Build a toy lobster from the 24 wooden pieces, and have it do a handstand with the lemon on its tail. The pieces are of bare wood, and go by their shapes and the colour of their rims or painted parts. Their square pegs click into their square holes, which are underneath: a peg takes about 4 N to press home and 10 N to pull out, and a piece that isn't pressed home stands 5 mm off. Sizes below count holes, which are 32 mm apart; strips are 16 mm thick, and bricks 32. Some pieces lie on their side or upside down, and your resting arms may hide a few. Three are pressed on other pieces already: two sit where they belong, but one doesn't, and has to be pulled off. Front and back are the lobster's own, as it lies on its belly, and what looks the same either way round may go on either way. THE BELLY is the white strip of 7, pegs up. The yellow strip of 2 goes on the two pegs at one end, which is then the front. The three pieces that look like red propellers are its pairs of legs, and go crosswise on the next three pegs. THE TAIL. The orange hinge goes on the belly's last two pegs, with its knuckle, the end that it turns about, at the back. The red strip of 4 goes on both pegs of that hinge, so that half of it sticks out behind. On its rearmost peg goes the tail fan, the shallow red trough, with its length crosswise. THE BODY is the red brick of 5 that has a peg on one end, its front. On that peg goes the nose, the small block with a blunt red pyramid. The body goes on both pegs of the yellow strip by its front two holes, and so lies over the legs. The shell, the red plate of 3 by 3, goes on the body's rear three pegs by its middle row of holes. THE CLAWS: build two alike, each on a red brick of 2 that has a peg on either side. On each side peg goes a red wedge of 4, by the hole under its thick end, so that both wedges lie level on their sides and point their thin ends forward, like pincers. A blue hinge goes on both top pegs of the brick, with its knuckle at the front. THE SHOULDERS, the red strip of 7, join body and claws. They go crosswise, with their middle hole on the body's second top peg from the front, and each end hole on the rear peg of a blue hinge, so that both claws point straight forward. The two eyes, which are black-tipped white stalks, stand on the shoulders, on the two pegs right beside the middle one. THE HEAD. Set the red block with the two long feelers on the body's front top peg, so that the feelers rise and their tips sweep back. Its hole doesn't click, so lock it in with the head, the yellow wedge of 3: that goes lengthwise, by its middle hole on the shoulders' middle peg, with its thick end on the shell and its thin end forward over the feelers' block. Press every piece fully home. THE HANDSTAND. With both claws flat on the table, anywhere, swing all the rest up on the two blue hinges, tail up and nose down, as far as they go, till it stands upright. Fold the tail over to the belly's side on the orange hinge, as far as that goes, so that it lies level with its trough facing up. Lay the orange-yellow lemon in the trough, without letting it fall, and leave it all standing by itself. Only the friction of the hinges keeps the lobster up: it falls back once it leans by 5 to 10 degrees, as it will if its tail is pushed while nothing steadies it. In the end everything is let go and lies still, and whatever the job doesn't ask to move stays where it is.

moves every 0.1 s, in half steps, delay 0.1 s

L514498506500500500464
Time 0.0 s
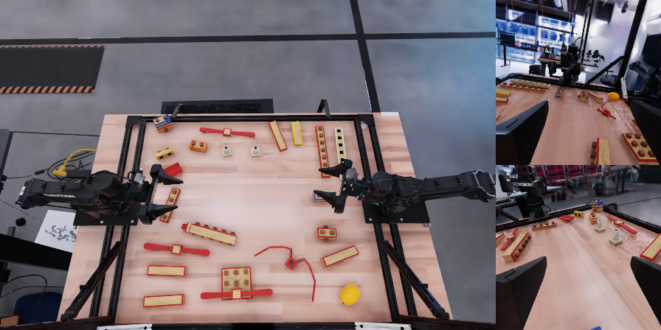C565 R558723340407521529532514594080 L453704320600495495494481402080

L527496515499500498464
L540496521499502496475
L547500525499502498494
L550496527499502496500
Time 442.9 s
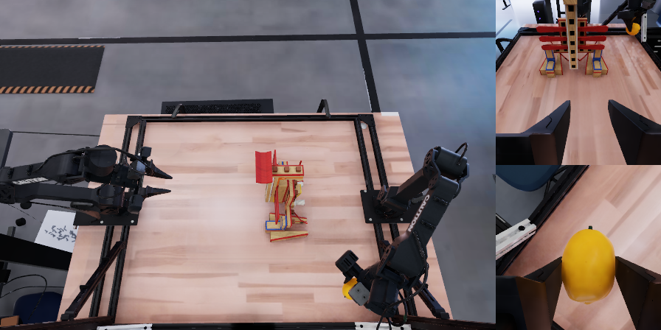C565 R577730259478595479438503578046 L448694324587548500500498400036

R460406546487538506490
R460406546487538506490
R458406548487538504490
R460406548485538505490
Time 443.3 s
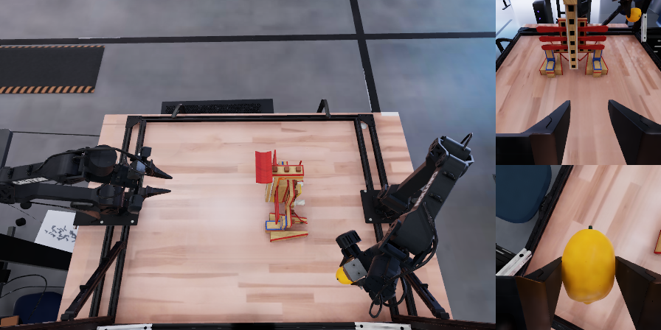C565 R569712268469593478461509591046 L448694324587548500500498400036

R458408548485540505490
R460414546487538504490
R462418547487536504490
R463424545487536504490
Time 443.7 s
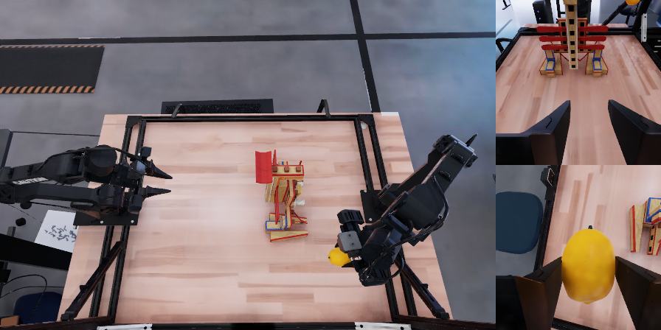C565 R561694277460589479486517597046 L448694324587548500500498400036

R461426545487538506490
R461432545487538506490
R462436547487538504490
R461444545487536504490
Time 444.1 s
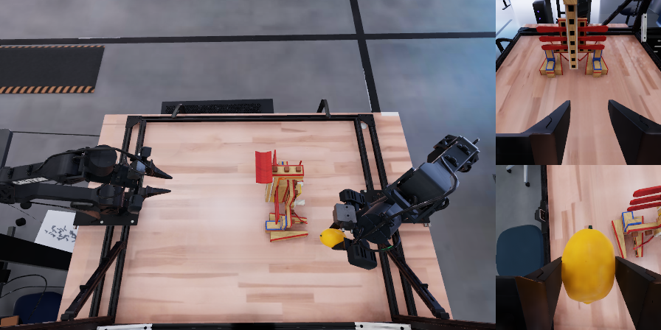C565 R553680286452586483510525596046 L448694324587548500500498400036

R461448545487536504490
R461458545487536504490
R460460546487538504490
R467472537489530503490
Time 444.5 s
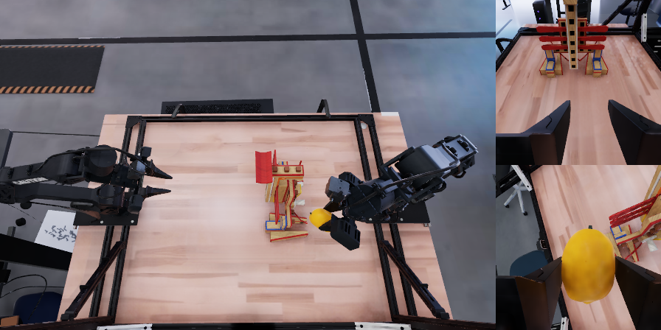C565 R545671295446583488533534588046 L448694324587548500500498400036

R477482526492522502490
R482490522494518502490
R482488522495518504490
R486490517495514504490
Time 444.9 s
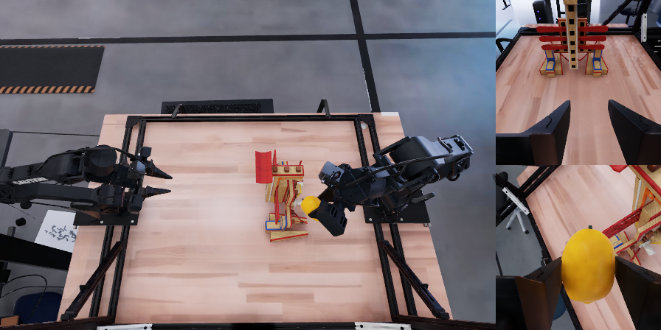C565 R541668300443582493546539580046 L448694324587548500500498400036

R484490517494514502490
R483492520494516502490
R480492523492520502490
R481494520492520502490
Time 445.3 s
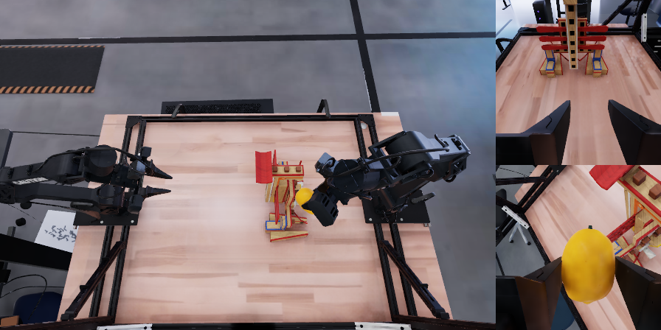C565 R537666304441581496554543573046 L448694324587548500500498400036

R480494523493518504490
R480494523493518504490
R480496523492520502490
R482496522494518502490
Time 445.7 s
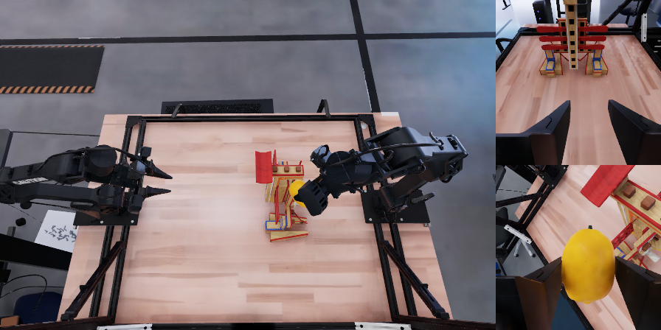C565 R533665309439580500562547563046 L448694324587548500500498400036

R482498524494518502490
R480500523492518502490
R480498523493520504490
R480498523493520504490
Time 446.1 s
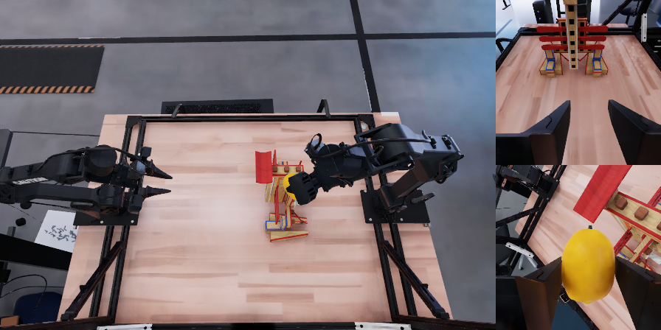C565 R529666313439579505569550552046 L448694324587548500500498400036

R480498523492518502490
R479500521492518502490
R480502523494518502490
R482500522495520504490
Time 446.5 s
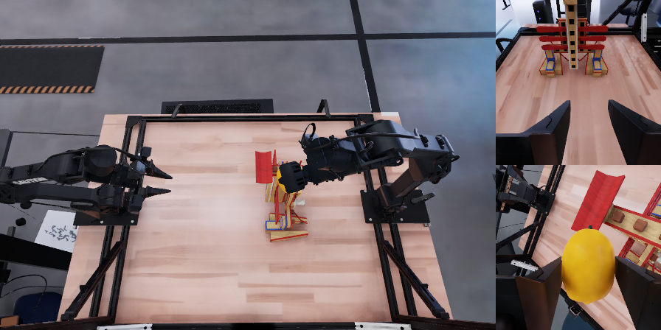C565 R525666318439578509574553541046 L448694324587548500500498400036

R486500515495514504490
R486500517494512502490
R485500519494514502490
R483500520494516502490
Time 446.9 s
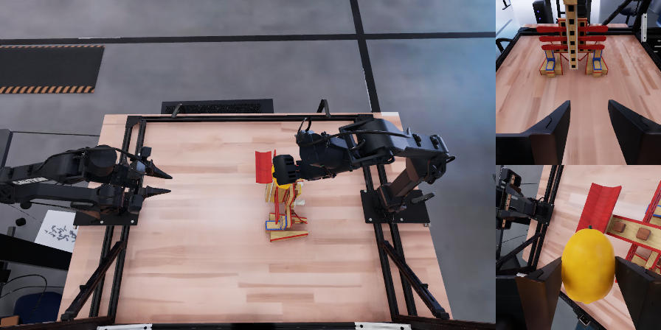C565 R522666321439578513577556531046 L448694324587548500500498400036

R484500517494516502490
R486500517495514504490
R491500513497510503490
R491500511498508501490
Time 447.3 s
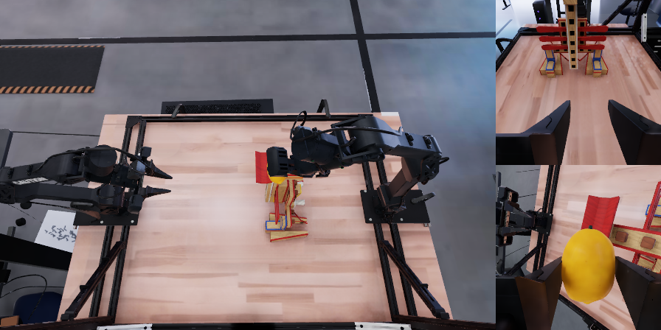C565 R519667325439578517579558521046 L448694324587548500500498400036

R491500511496508501490
R491500511496510501490
R493502511496510501490
R492500509497508503490
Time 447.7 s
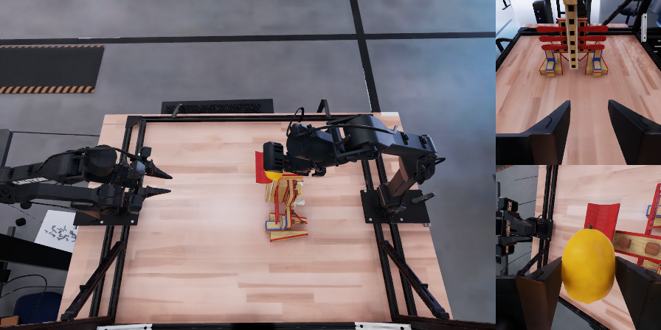C565 R518667327440578519580558515046 L448694324587548500500498400036

R494500508499506502490
R494502508498506501490
R494500508498506501490
R494500508498508501490
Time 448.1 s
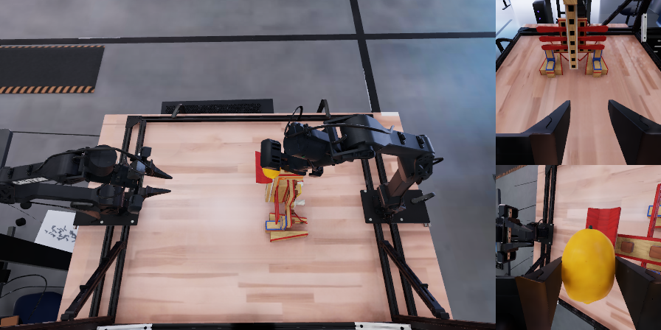C565 R516668328440577520580559511046 L448694324587548500500498400036

R494500506498506501490
R494500508496506501490
R495500506
R495500504499504502490
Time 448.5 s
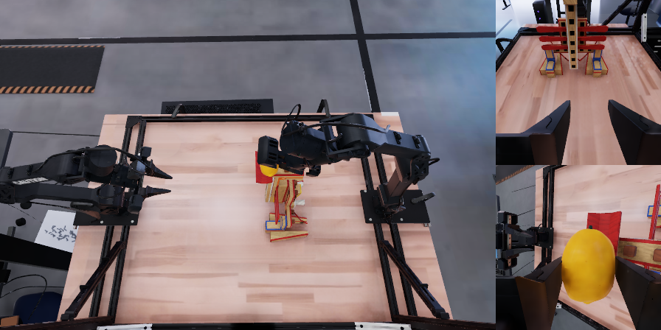C565 R515668330441578522580559507046 L448694324587548500500498400036

R495500504499504502490
R494502508498506501490
R495500510498506501490
R497500505
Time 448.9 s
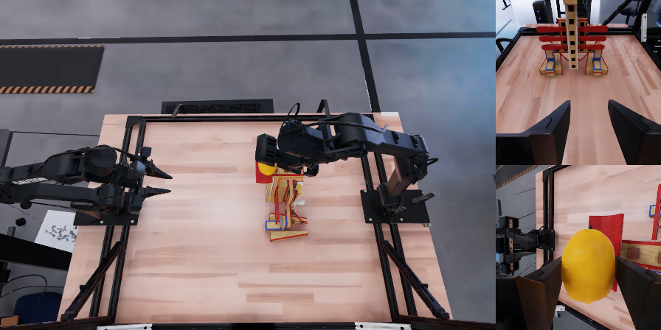C565 R514668331441577522580560504046 L448694324587548500500498400036

hold
hold
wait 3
R498504501
R497508503
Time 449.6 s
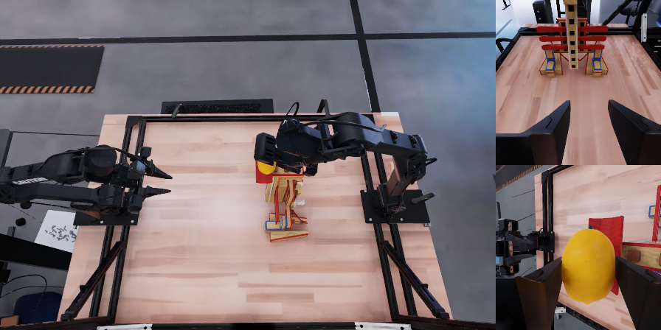C565 R514669331441577523580560503046 L448694324587548500500498400036

R495508504
R497508503
R496508501
R498504501
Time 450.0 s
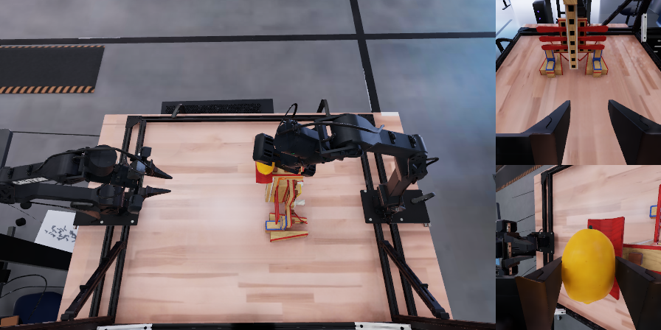C565 R513671332441577523580560502046 L448694324587548500500498400036

R499504502502498499490
R496506501
R496508501
R496506501
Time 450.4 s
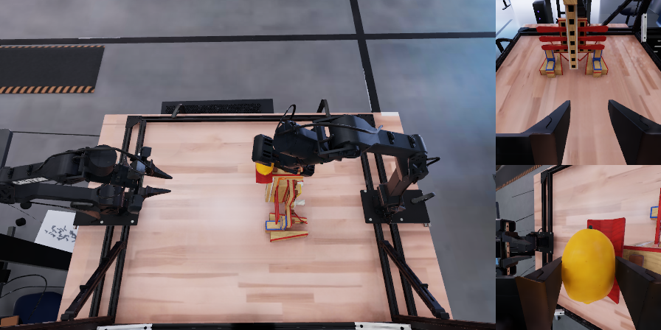C565 R513672332441577523580560503046 L448694324587548500500498400036

hold
hold
hold
hold
R500500500500498500507
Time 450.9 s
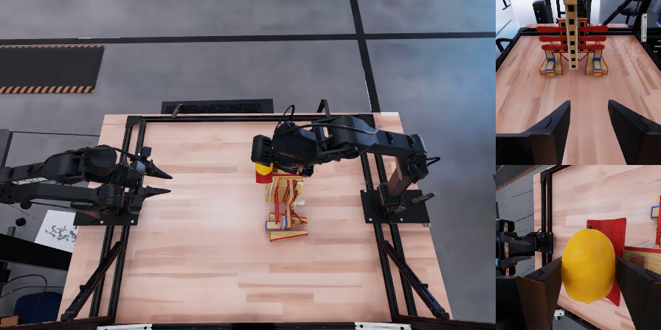C565 R512672332441577523580560503046 L448694324587548500500498400036

hold
hold
hold
hold
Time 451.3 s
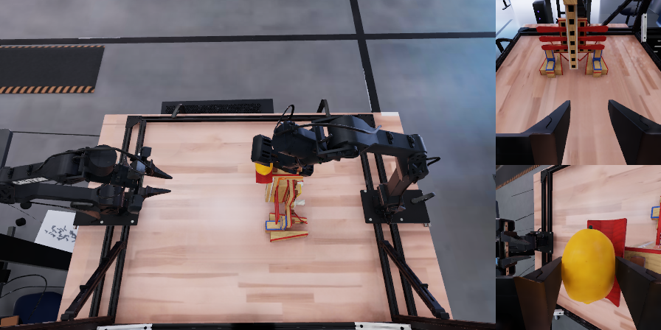C565 R512672332441577523580560504047 L448694324587548500500498400036

hold
R500500500500500500514
R499500498
R498500499500500500496
R498496501500502500490
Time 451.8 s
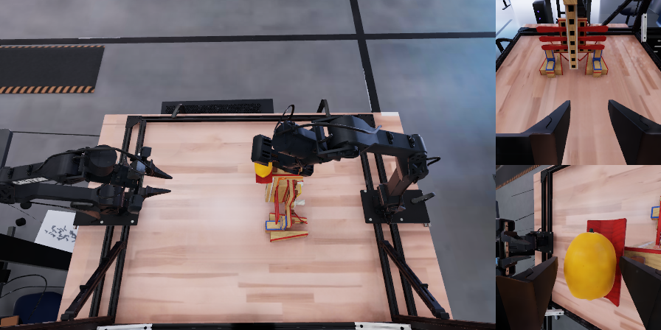C565 R512672332441577523580560504057 L448694324587548500500498400036

R498496501
R498498501
R500496500500500500505
R502496499500500500505
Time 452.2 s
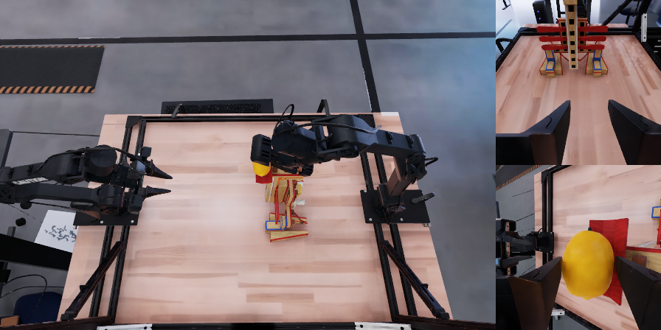C565 R512671332441577523580560504050 L448694324587548500500498400036

R508488498500500500505
R513484494
R520474492
R524468491
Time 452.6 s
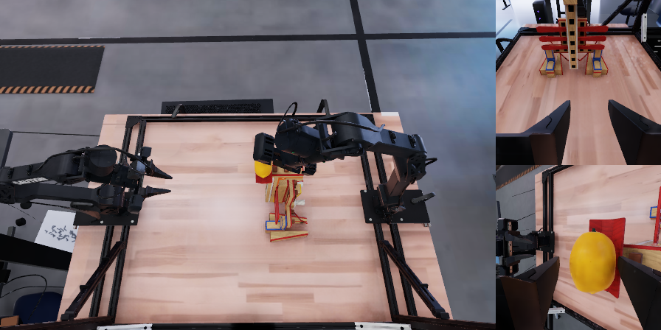C565 R514669332441577523580560504055 L448694324587548500500498400036

R517480493
R505492496
hold
hold
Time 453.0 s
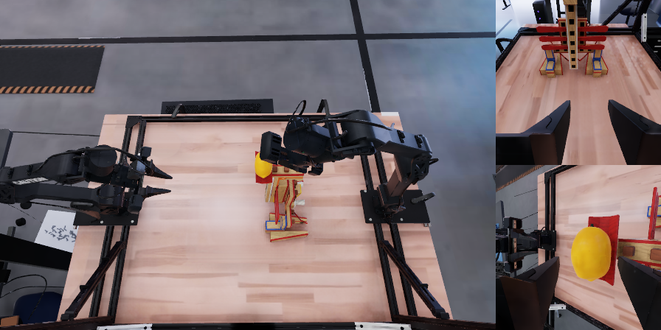C565 R516665330440577523579561504055 L448694324587548500500498400036

hold
R512498498500500500500
R523496499
R529494500
R529494498
R526496496
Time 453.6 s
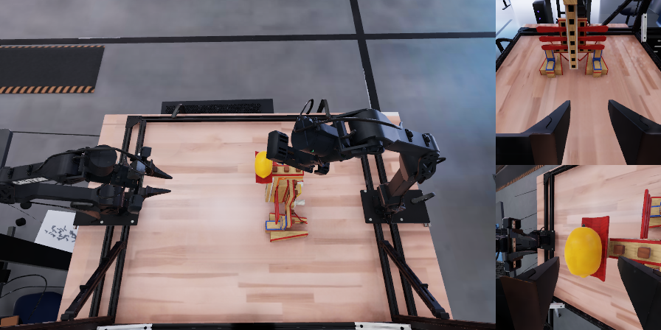C565 R521665330440577523579561504055 L448694324587548500500498400036

R524496497
R522498497
R520498498
R518496499
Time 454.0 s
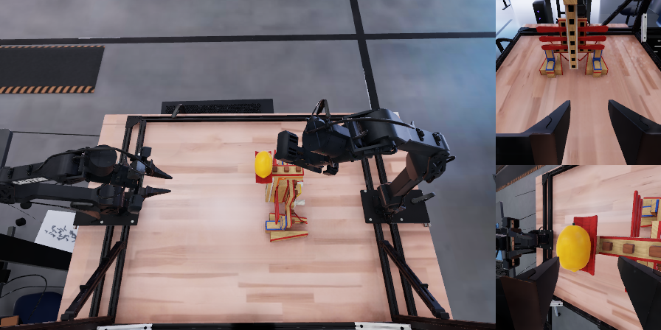C565 R525664330440577523579561504055 L448694324587548500500498400036

R514496498
R512498498
R512498498
R512498498
